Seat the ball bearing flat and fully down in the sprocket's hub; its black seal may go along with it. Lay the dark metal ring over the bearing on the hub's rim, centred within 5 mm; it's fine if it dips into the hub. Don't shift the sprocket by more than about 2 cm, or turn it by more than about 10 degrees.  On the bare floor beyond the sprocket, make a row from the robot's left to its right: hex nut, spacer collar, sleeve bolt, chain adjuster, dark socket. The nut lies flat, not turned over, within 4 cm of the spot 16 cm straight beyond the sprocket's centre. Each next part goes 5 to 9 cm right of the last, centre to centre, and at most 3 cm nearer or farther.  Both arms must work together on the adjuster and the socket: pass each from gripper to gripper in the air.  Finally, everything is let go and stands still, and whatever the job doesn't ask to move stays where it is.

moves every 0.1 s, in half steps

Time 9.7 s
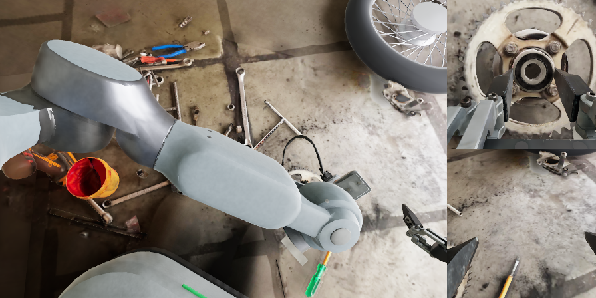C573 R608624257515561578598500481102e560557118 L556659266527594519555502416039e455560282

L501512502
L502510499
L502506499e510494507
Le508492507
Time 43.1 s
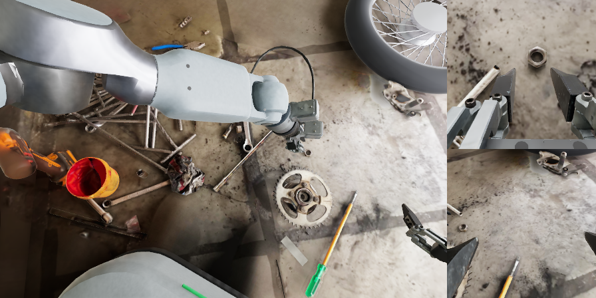C573 R608624257515561578598500481102e560557118 L563668306556583496490502401034e448551291

L444468513498494496500
L439484511497494499500
L460492508e454504495
L462494509499494498500e456506490
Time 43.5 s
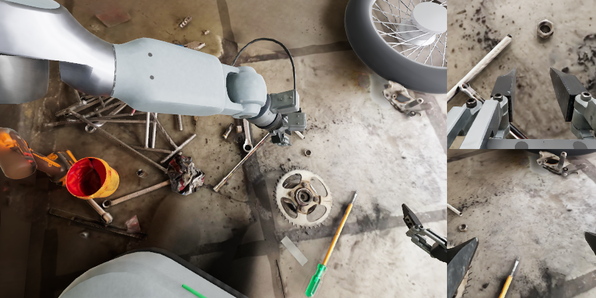C573 R608624257515561578598500481102e560557118 L552664309556583498494502400034e435549293

L451494509498492496500
L429498522500490500500
L459496510
L464494508499496498500
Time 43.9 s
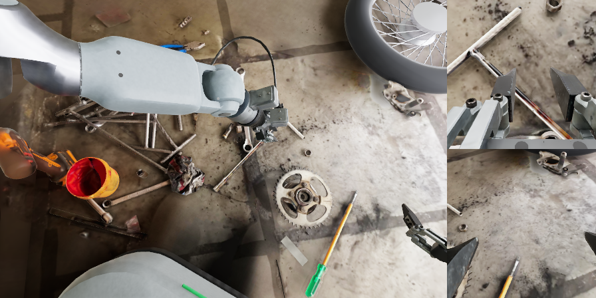C573 R608624257515561578598500481102e560557118 L541664312556583501499502400034e426548292

L450492512499494498500
L428498525498490501500
L459496510
L462494509499496498500e463498486
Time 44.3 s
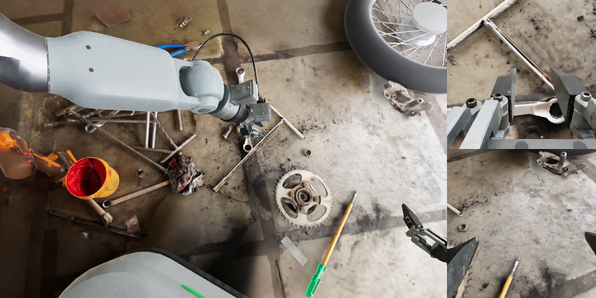C573 R608624257515561578598500481102e560557118 L530663316556583503503502400034e417545291

L449494513499494498500e452496483
L427498523500490500500
L458498513
L467496509499496498500
